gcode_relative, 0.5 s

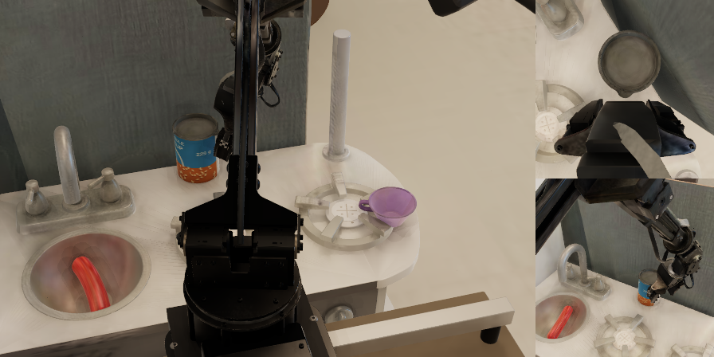R 422 -71 69, 13 27 -95, 86 -51 -3, 55. Camera -502 96 769, 75 -18 -63, -23 -97 0

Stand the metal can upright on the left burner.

G91 G1 X0.2 Y0.3 Z-3.1 A0.0 B0.0 C0.1 S56.0
